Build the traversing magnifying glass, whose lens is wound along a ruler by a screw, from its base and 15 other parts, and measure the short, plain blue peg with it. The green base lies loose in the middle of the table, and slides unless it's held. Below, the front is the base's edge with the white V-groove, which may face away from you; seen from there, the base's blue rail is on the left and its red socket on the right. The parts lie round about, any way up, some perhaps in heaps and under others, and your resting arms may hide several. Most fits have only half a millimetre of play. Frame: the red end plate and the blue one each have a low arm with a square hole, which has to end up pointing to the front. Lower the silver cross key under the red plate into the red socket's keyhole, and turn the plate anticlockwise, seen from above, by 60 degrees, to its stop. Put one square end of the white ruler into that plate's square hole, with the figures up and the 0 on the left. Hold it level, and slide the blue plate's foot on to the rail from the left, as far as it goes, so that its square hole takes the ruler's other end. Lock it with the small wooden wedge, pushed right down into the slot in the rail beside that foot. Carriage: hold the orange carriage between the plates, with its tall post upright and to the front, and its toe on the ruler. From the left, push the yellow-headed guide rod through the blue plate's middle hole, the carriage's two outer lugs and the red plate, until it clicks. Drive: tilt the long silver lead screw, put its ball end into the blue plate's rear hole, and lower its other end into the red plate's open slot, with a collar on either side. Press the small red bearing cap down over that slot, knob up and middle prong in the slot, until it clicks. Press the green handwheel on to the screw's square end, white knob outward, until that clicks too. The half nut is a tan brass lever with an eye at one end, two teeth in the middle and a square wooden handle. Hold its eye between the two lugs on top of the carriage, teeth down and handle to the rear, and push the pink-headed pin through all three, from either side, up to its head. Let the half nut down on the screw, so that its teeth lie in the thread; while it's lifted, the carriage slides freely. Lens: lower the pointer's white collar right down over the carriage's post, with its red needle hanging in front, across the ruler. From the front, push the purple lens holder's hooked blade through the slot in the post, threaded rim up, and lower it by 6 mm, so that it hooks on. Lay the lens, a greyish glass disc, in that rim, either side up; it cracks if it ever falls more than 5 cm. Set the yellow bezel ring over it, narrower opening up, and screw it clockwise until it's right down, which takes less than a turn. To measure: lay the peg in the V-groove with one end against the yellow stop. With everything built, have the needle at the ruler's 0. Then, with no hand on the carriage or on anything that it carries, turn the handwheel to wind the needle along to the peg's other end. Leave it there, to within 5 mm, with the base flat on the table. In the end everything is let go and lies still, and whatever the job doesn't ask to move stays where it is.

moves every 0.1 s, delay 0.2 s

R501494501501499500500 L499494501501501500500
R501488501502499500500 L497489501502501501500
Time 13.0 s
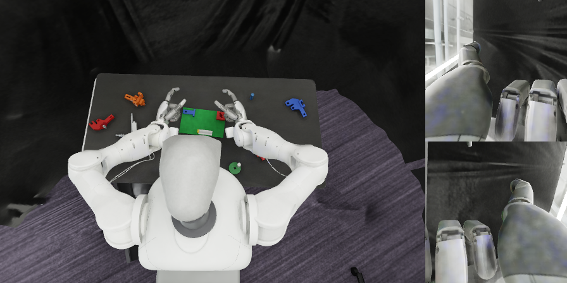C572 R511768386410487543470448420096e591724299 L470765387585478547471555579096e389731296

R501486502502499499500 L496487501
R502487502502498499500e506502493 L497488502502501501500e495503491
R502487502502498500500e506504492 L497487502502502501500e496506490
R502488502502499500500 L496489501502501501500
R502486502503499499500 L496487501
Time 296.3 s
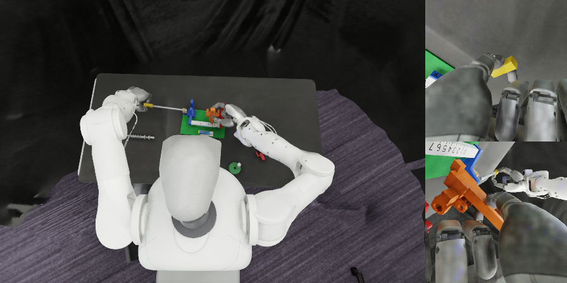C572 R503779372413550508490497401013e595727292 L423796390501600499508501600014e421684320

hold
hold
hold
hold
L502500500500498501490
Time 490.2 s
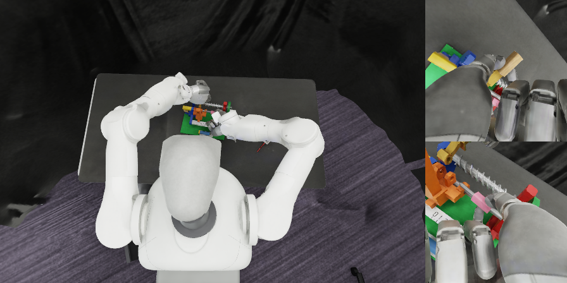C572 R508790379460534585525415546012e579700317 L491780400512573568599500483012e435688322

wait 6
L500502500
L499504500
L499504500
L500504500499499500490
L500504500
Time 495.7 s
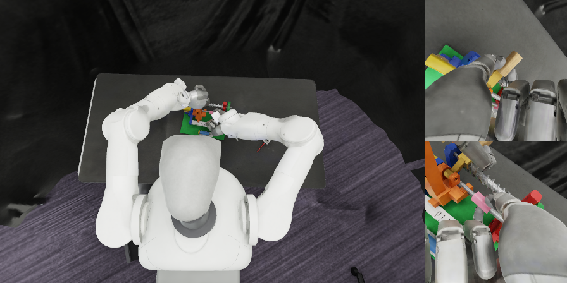C572 R507790380454533582522415547011e577698317 L490786399514569570598498482012e434691323

R498500501500499501492
R496499501
R497500501500499500492
R497500500
R497500500
R498500500
R498500500
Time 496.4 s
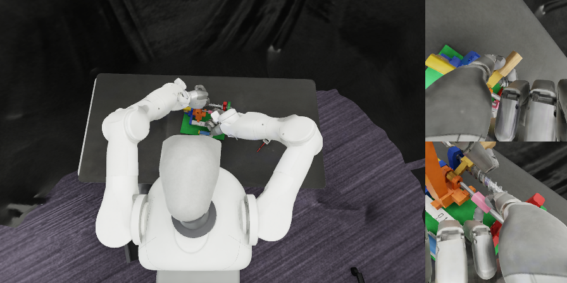C572 R505789380452533581522415548011e576698318 L490786399514569570598498482012e434691323

R497500500
R498500500
R498500500
R497500501
R497500500
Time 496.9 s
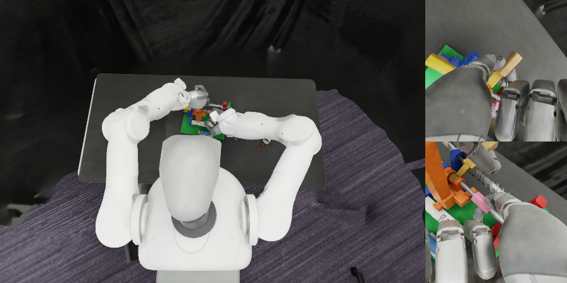C572 R504789380453533581522415548011e576698318 L490786399514569570598498482012e434691323

R496500500
R496500500
R496499500
R495499500
R494499500
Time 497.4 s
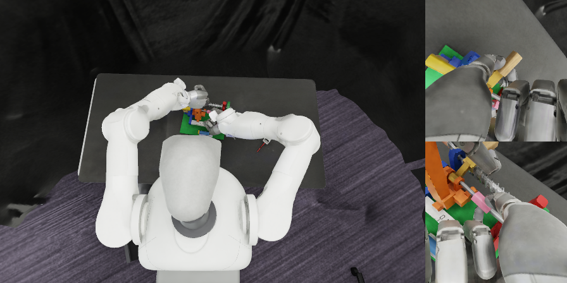C572 R504790381453534582522415548011e575699319 L490786399514569571598499482012e434691323

R495499500 L502499500
R496498499 L502499500
R497498499 L502500499
R497499499 L502500499
R497499499 L502499500
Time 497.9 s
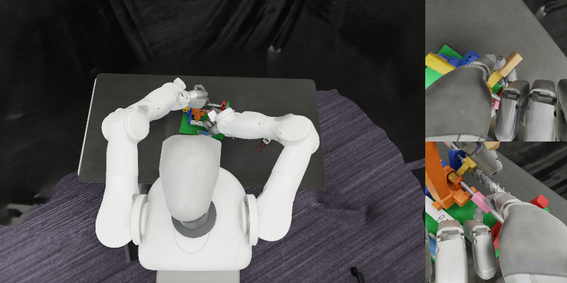C572 R503790381453534582521415548011e574699319 L489786399514569571598499482012e434691323

R497499500 L502499500
R497499500 L502500499
R497499499 L502500499
R497498499 L502499499
R497498499 L502499499
R497499500 L502500500
R497499500 L502500500
R497499499 L502499499
R498498499 L502499499
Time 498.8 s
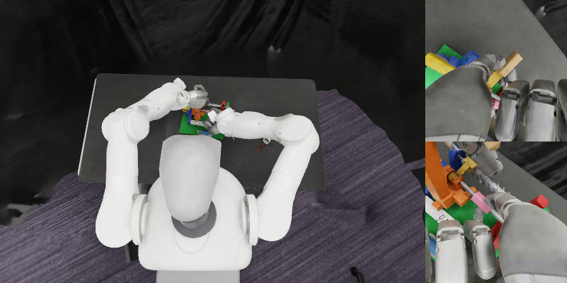C572 R503790381453534582522415548011e574699319 L489786399514569571598499482012e434691323

R498498500 L502500499
R497499500 L502500500
R497499500 L502499500
R498499500 L502499499
R498499499 L502500499
R497498499 L502500500
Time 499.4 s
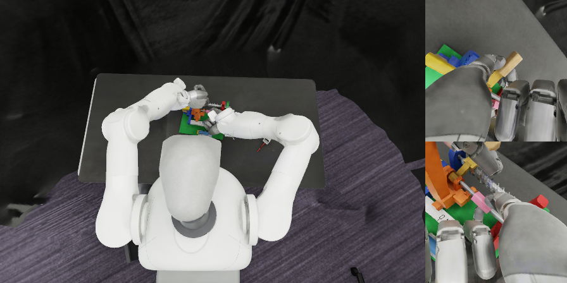C572 R503790381453534582522415548011e574699319 L489786399514569571598499482012e434691323

R497498500 L502500500
R498499500
R498499500
R499498499501499501492
R500498499501498500492
R501498499
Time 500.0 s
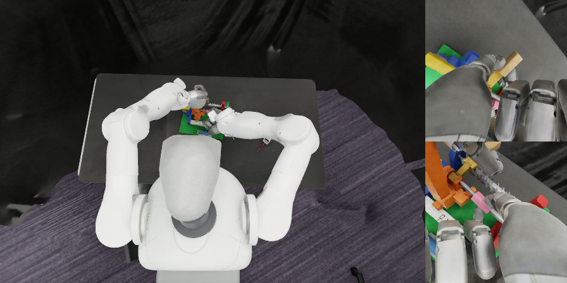C572 R503790381453534582522415548011e574699319 L490786399514569571598499482012e434691323

hold
R501499499501499499492
R501499499
R502499500500499499492
R502499500
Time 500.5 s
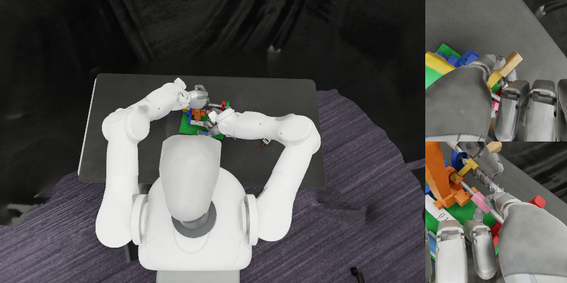C572 R503789380451533581520414547011e575698319 L490786399514569571598498482012e434692323

hold
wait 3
R501500500501500499492
R502501500501501499492
R503501500500501499492
R503502500500501498492
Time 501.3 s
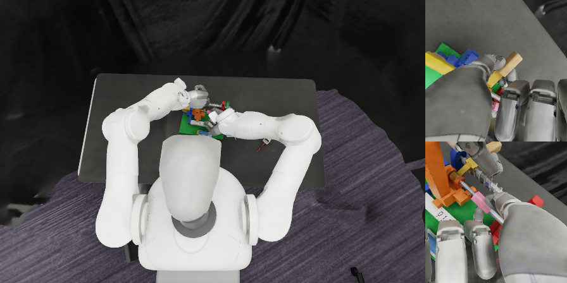C572 R504789380451533581518413547011e575698319 L490786399514569570598498482012e434692323

R502501500
hold
hold
hold
hold
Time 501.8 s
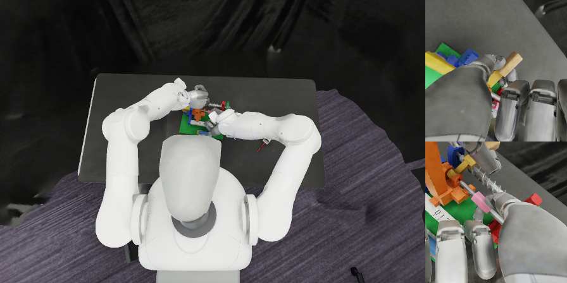C572 R505789380453534581517413546011e575698319 L490786399514569570598498482012e434692323

hold
R500500500500502499492
R498499500
R496498500
R498499500
R499500499
R500501499
R500502500
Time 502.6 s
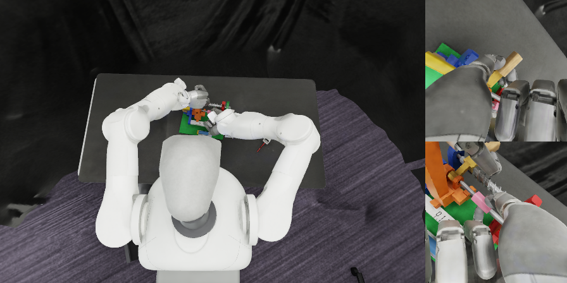C572 R504789380454534582517413546011e574698319 L490786399514569570598498482012e434692323

hold
R499501501
R500500502
hold
R500499501
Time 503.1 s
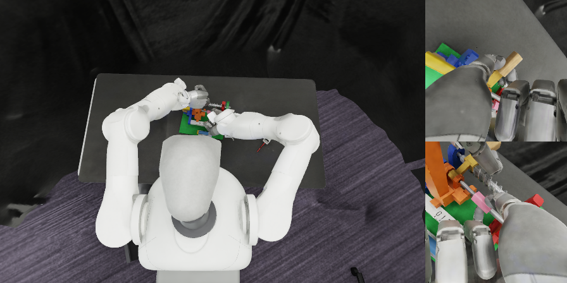C572 R504789380454534582517413546011e574698319 L490786399514569570598498482012e434692323

R500499500
R499499500
R500499499e497495501
Re497495501
R499500499
hold
R500501500
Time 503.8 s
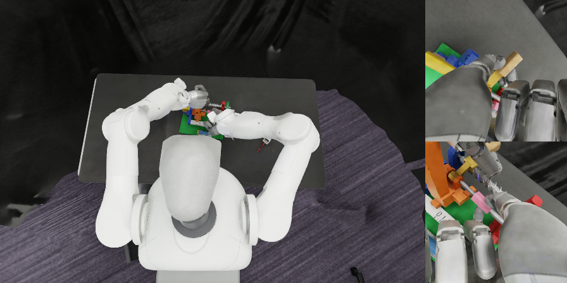C572 R504789380454534582517413546011e573697319 L490786399514569570598498482012e434692323

R499501500
R497501501
R498500501
R498500500
R496500500
R497500500
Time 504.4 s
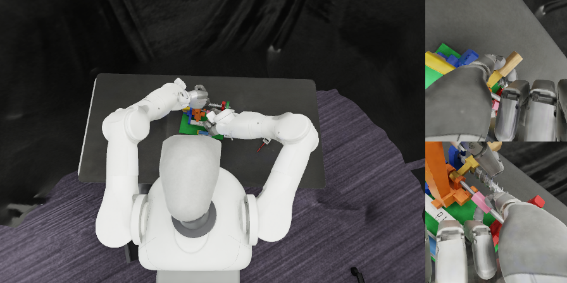C572 R503789380455535582517413546011e573697320 L490786399514569571598498482012e434692323

R496499500
R495499500
R496499500
R495499500
R494499500
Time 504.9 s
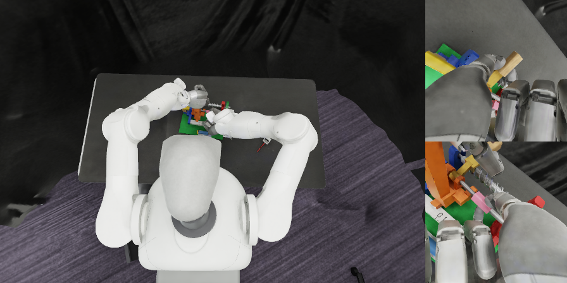C572 R503789381455535582517413546011e572697320 L490786399514569571598499482012e434692323

R494499500
R495499500e495496502 L502499499
R496499499e496496502 L502499499
R496498499 L502500498
R496498499 L502500498
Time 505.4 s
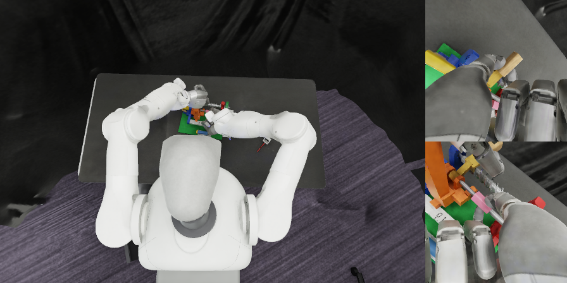C572 R502790381456535582516413546011e571697321 L489786399513569571598499482012e434692323

R497499499 L503500499
R497499500 L503500499
R496498500 L502500499
R496499500 L502500499
R497499500 L502500499
R497498499 L503500499
R497498499 L503500499
R497499500 L502500499
R496499500 L502499499
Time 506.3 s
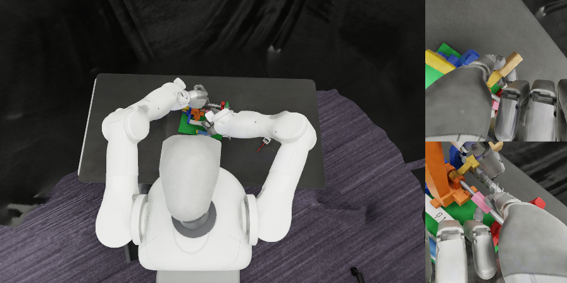C572 R502790381455535582517413546011e571696321 L489786399514569571598499482012e434691323

R498499499 L502499499
R499498499 L502500499
R500498499 L502500499
R501499499501500500492 L502500499
R502499500 L502500499
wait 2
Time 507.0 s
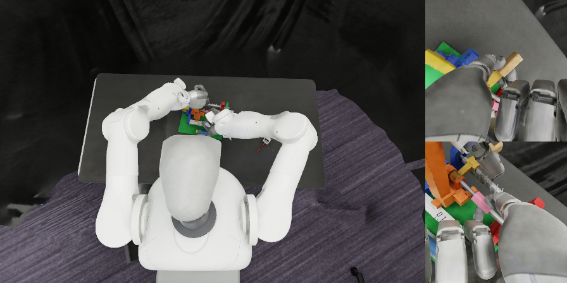C572 R502789380455534582517413546011e571696320 L490786399514569571598499482012e434691323

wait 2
R501500499501501500492
R502501499
R503501499
R504501499
R503501499501501500492
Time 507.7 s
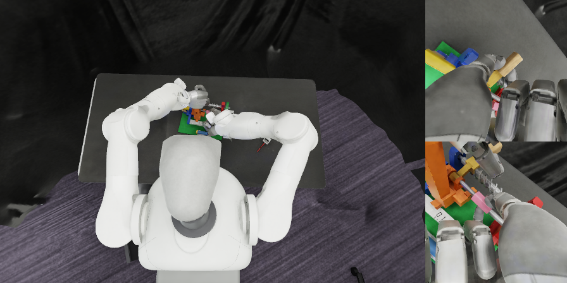C572 R503789380456534583517412545011e572696320 L490786399514569570598498482012e434691323

hold
hold
hold
hold
R502501501
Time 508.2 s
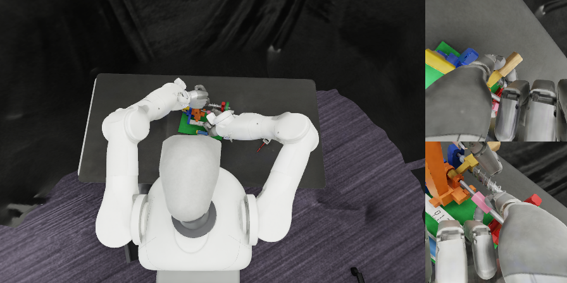C572 R504789380456533584517412544011e572696320 L490786399514569570598498482012e434691323

R503501501500501498492
R502501500
hold
hold
hold
hold
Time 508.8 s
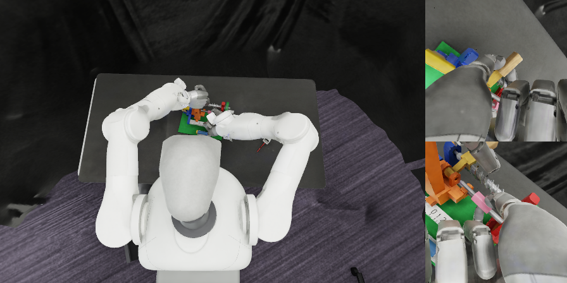C572 R505789380458534584516411544011e572696320 L490786399514569571598498482012e434691323

R499499500
R497499500
R496498500
R497498500
R498499499
Re495495502
R499501499e494494502
R499501500
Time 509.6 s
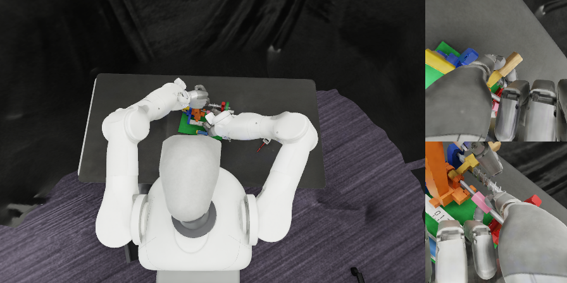C572 R503789380458534584516411544011e571696320 L490786399514569571598498482012e434691323

R500501501
R500501502
R499500502
R499499502
hold
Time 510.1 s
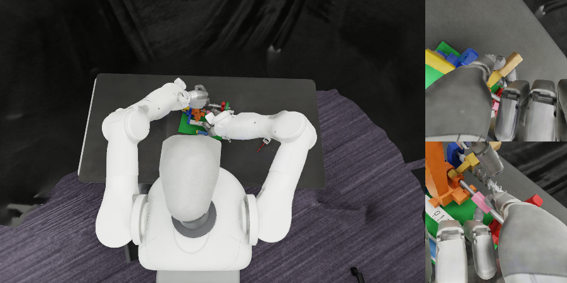C572 R503790380458534584516411544011e570695321 L490786399514569571598498482012e434691323

R500498500
R499498499e496493501
R499498499e495493501
R499499499
R500500498
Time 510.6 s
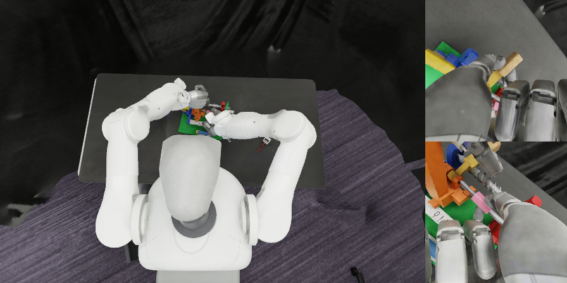C572 R503789380458534584516411544011e569694321 L490786399514569571598498482012e434691323

R499501499
R500502500
R498501501
R497500501
R498500501
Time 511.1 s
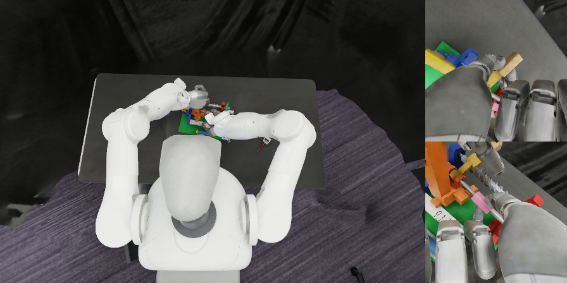C572 R503789380458534584516411544011e568693321 L490786399514569571598498482012e434691323

R497499501
R496499500
R497499500
R496499501e494496502
R495499501e493496502
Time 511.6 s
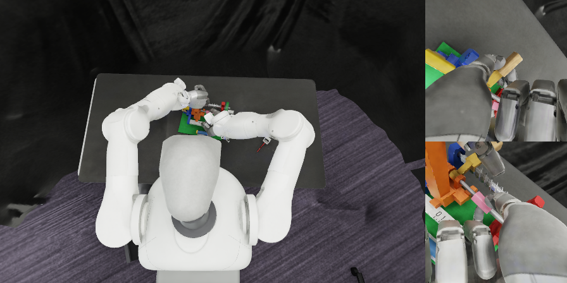C572 R502790380458534584516411544011e567693322 L490786399514569571598498482012e434691323

R495498500
R494498500
R493498501
R494498501 L502499499
R496498500 L502499499
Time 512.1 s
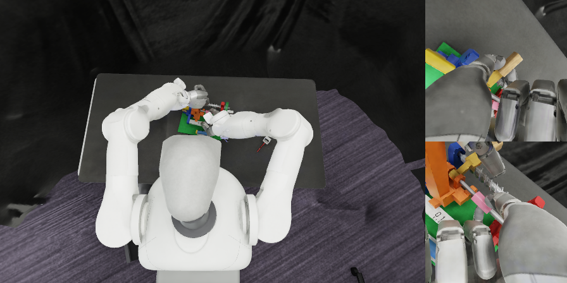C572 R502790380459534584516411544011e566693322 L489786399514569571598499482012e434691323

R496498500 L503500499
R496498500 L503500499
R496498500 L503500499
R496498500 L503499499
R496498500 L503499499
R496498500 L503500499
R496498500 L503500499
R496498500 L503499499
R496498499 L502499499
R496498499 L502500499
R496498500 L503500499
R496498500 L503499499
R496498500 L503499499
R498497499 L503499499
R499497499500500500492 L503500499
R500497500 L502500499
R500498500501501499492 L502499499
R501498500 L502499499
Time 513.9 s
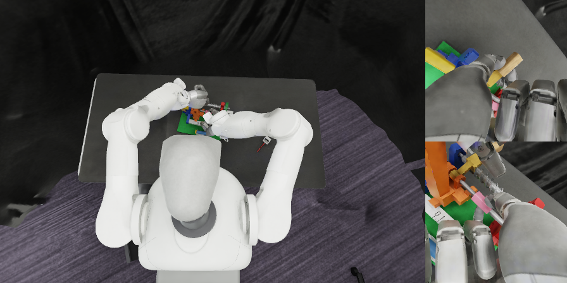C572 R502789380459535584515411544011e565692322 L489786399514569571598499482012e434692323

hold
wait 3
R500500500
R502500500
R503500499
R503501499
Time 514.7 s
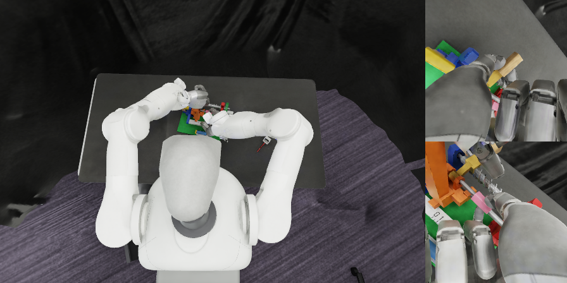C572 R502789380460534585515411543011e566692322 L490786399514570570598498482012e434691323

R503501499
R502501500
hold
hold
hold
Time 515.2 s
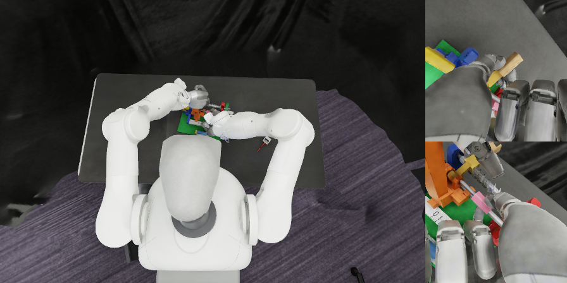C572 R503789380460534585515411543011e566692322 L490786399514570570598498482012e434691323

hold
R502501499
R503502498500501499492
R503502499
R502501499
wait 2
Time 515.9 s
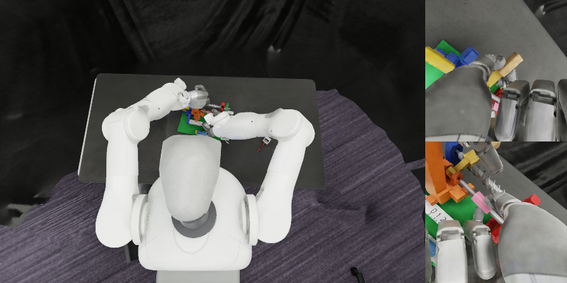C572 R504790379461534585515411543011e567692322 L490786399514570570598498482012e434691323

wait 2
R500499501501501500493
R499499502
R497498501
R497497500
R498499499
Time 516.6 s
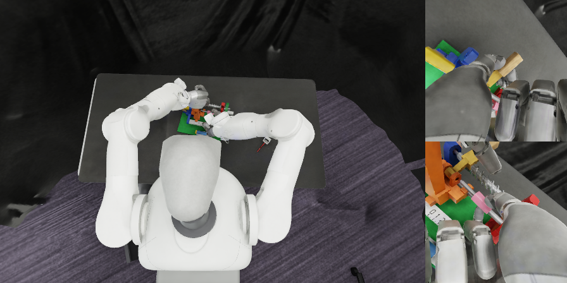C572 R504789380461534586515410542011e566692322 L490786399514570570598498482012e434691323

R499501498
R499502499
R499503500
R500502501
R500501502
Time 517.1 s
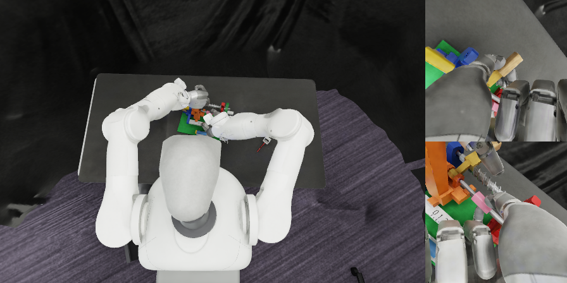C572 R503789379461534586515411542011e566692322 L490786399514570570598498482012e434691323

R500500502
R500499502
R500498502
R499497501
R499498499
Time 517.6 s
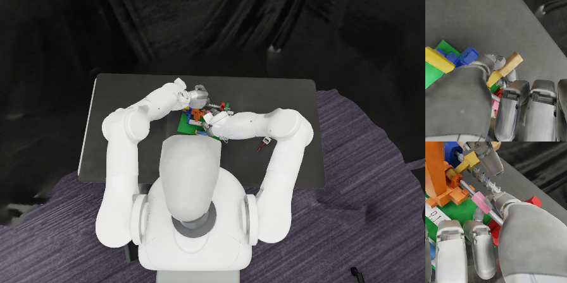C572 R503789380461534586515411542011e566692322 L490786399514570570598498482012e434691323

R500499498
R500500498
R499500498
R499502498
R500503500
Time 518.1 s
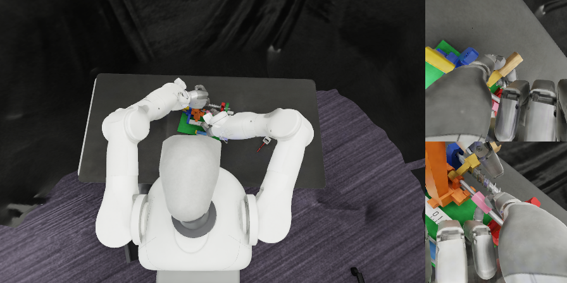C572 R503789380461534586515410542011e566692322 L490786399514570570598498482012e434691323

R499501501
R497500501
R498500500
R498500500
R496499501e494497501
